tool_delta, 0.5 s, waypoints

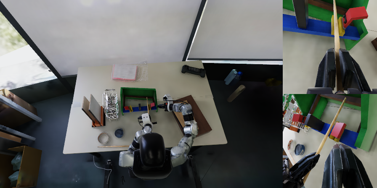R 106 1027 469, -74 58 34, 67 58 46, 0. L 32 1067 412, 5 47 88, 97 -24 7, 7. Camera 1175, -2 87 49, 100 2 0

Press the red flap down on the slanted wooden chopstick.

R502497499500501499500 L492511510497504500493
